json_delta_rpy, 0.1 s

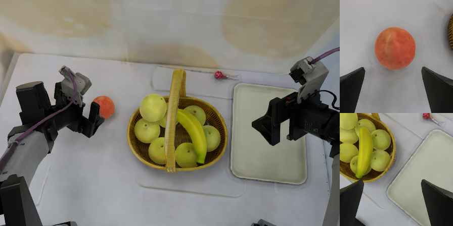R 268 -232 245, 63 51 -58, 50 -84 -20, 86. L 354 215 69, 64 -49 -59, -55 -83 8, 85. Camera 3 4 864, 40 -2 -92, -1 -100 2

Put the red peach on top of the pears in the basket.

{"right": {"grip": 1.00}, "left": {"position": {"x": 2.5, "y": -2.5, "z": -3.5}, "rotation": {"roll": -0.1, "pitch": 0.2, "yaw": 0.1}}}
